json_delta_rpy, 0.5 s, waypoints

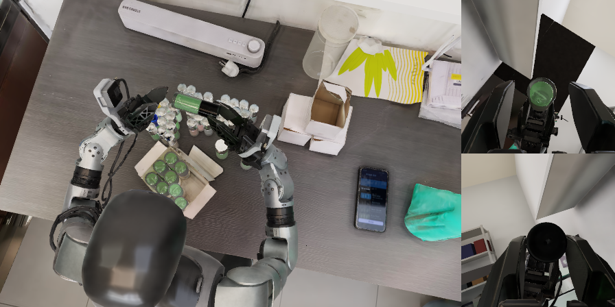R 304 -17 299, 27 75 60, 93 -5 -36, 30. L 309 92 296, 36 -66 66, -86 5 51, 45. Camera 81 -98 975, 22 5 -97, 23 -97 0

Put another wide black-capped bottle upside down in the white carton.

{"right": {"position": {"x": -0.1, "y": 0.3, "z": -0.3}, "grip": 0.13}, "left": {"position": {"x": -2.0, "y": -31.5, "z": 0.6}, "rotation": {"roll": 0.8, "pitch": -0.4, "yaw": 0.3}, "grip": 0.57}}
